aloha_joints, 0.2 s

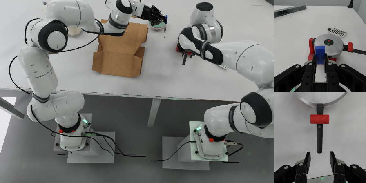R joints 12 -23 12 -143 5 118 33, 367 -230 149, -2 -1 -100, -21 -98 1, 42. L joints 17 29 -62 -107 -61 150 105, 560 -93 210, 6 -91 -42, -100 -7 0, 18. Camera -313 19 1129, 41 2 -91, 6 -100 1
[0.304, 0.501, -1.088, -1.876, -1.061, 2.625, 1.841, 0.20, 0.210, -0.409, 0.202, -2.492, 0.087, 2.059, 0.583, 0.48]

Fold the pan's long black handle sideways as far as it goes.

[0.304, 0.501, -1.088, -1.876, -1.061, 2.625, 1.841, 0.00, 0.210, -0.404, 0.206, -2.515, 0.098, 2.101, 0.602, 0.48]
